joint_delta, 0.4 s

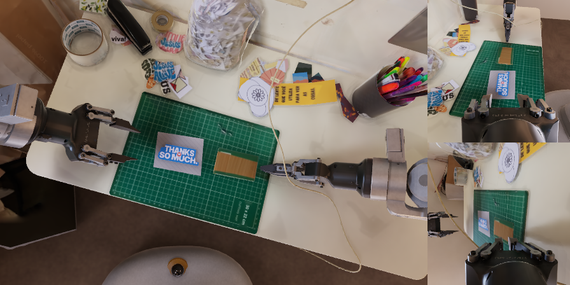R joints 5 26 -94 87 126 -30 -33, 385 -175 33, 16 86 -49, -9 -48 -87, 12. L joints -5 -33 72 -91 -44 3 48, 424 78 78, -6 -72 -69, -100 8 0, 49. Camera 303 2 700, 20 -11 -97, -2 -99 11

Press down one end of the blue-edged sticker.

R543444501533490454514537 L498500498497497500501501
